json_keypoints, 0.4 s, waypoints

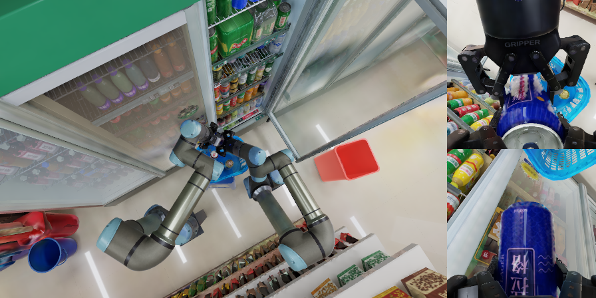R 328 -102 1209, 68 33 -66, -59 78 -21, 66. L 337 -84 1255, -1 -29 -96, -50 83 -24, 65. Camera 49 18 2397, 18 -10 -98, -50 -87 0
{"right": {"points": [246.6, -142.2, 1288.0, 353.0, -135.8, 1218.2, 302.5, -68.7, 1200.3]}, "left": {"points": [338.8, -49.9, 1370.0, 315.5, -49.2, 1244.9, 358.5, -119.7, 1265.4]}}

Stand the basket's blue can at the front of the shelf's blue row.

{"right": {"points": [246.5, -142.3, 1288.3, 341.2, -120.4, 1214.3, 314.2, -84.4, 1204.7]}, "left": {"points": [338.8, -49.9, 1370.2, 324.4, -63.9, 1249.3, 349.6, -105.2, 1261.4]}}
